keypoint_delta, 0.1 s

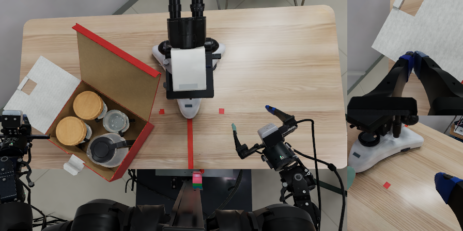R 164 724 96, -43 39 82, 86 -11 50, 100. L -514 741 107, -25 61 75, 92 38 0, 0. Camera 926, -7 99 14, 100 7 0

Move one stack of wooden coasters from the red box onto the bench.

L502499502501501500501501500
